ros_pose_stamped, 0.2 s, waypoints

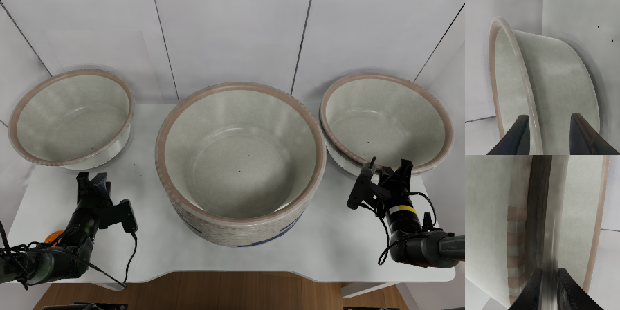R 343 -367 154, 90 -20 -40, 39 -8 92, 8. L 303 328 155, 91 10 -39, -39 -4 -92, 25. Camera -5 -2 804, 51 2 -86, 2 -100 -1
right_pose: {position: {x: 0.3428, y: -0.3675, z: 0.1542}, orientation: {x: 0.651, y: 0.525, z: 0.343, w: 0.429}}
right_gripper: {position: 0.0075}
left_pose: {position: {x: 0.3031, y: 0.3283, z: 0.1548}, orientation: {x: -0.620, y: 0.557, z: -0.366, w: 0.414}}
left_gripper: {position: 0.0247}

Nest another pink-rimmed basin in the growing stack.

right_pose: {position: {x: 0.3428, y: -0.3675, z: 0.1542}, orientation: {x: 0.648, y: 0.523, z: 0.348, w: 0.431}}
right_gripper: {position: 0.0000}
left_pose: {position: {x: 0.3122, y: 0.3903, z: 0.1398}, orientation: {x: -0.666, y: 0.492, z: -0.331, w: 0.453}}
left_gripper: {position: 0.0246}
